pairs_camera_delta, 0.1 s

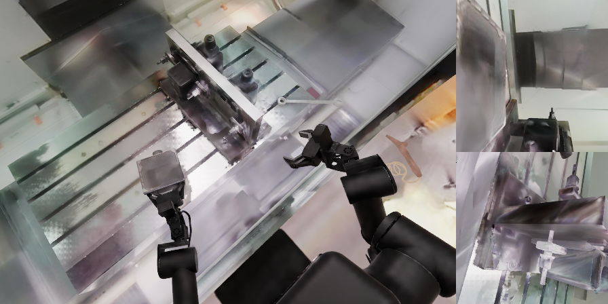R 218 -24 851, -68 -23 70, 55 -78 28, 107. L -238 88 865, -37 -85 37, 93 -35 14, 94. Camera 915, 0 -36 -93

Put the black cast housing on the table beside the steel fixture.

L: position x=+0 y=-12 z=-16 rotation rx=+2.5 ry=-0.5 rz=+0.3 grip=-29
